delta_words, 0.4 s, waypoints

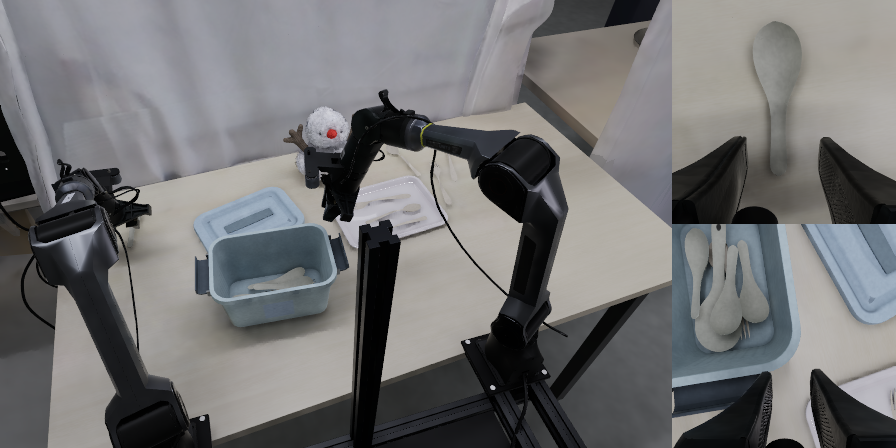R -18 660 670, -37 93 3, -9 -7 99, 25. L -487 775 741, -4 90 43, 99 -3 15, 47. Camera 838, 0 72 69, 100 0 0

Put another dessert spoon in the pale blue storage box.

R right 139 down 50 away 82 ccw 11 tipright 8 close 1 L up 1 away 1 tipaway 0 open 1
